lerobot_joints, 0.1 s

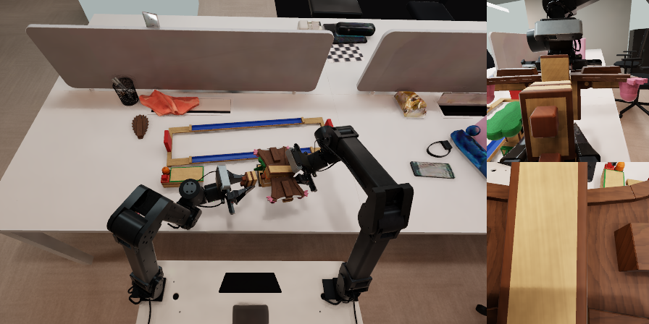R joints 9 109 92 -75 -53 -97, 322 -113 161, -16 79 -59, 97 23 5, 31. L joints -26 103 30 84 48 -4, 290 6 178, 24 -96 12, -97 -24 -3, 31. Camera -93 41 915, 53 -2 -85, 0 -100 2
{"right_j1.pos": 9.0, "right_j2.pos": 108.5, "right_j3.pos": 91.8, "right_j4.pos": -75.4, "right_j5.pos": -53.4, "right_j6.pos": -97.4, "right_grip.pos": 36, "left_j1.pos": -26.3, "left_j2.pos": 103.4, "left_j3.pos": 30.2, "left_j4.pos": 83.7, "left_j5.pos": 47.9, "left_j6.pos": -4.4, "left_grip.pos": 36}

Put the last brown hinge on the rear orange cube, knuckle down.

{"right_j1.pos": 9.0, "right_j2.pos": 108.5, "right_j3.pos": 91.8, "right_j4.pos": -75.4, "right_j5.pos": -53.4, "right_j6.pos": -97.4, "right_grip.pos": 0, "left_j1.pos": -26.4, "left_j2.pos": 103.1, "left_j3.pos": 30.5, "left_j4.pos": 83.1, "left_j5.pos": 47.8, "left_j6.pos": -4.2, "left_grip.pos": 0}
